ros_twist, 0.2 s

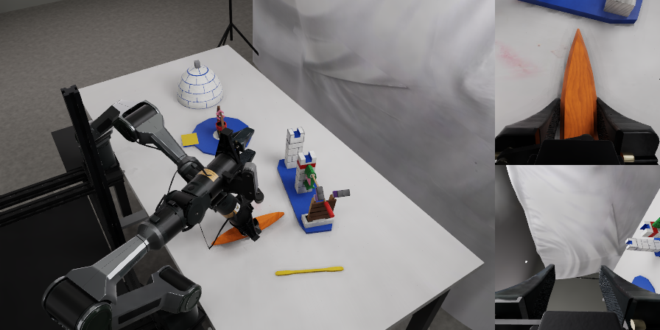R 250 -180 368, 90 44 2, 5 -4 -100, 55. L 285 -141 18, 50 -4 -87, -4 -100 3, 42. Camera -127 -825 1009, 36 63 -69, 86 -50 0

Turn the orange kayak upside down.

right_twist: {linear: {x: 0.000, y: 0.000, z: 0.000}, angular: {x: 0.00, y: 0.00, z: 0.00}}
right_gripper: {position: 0.057}
left_twist: {linear: {x: -0.001, y: 0.001, z: 0.002}, angular: {x: -0.01, y: 0.00, z: 0.00}}
left_gripper: {position: 0.031}
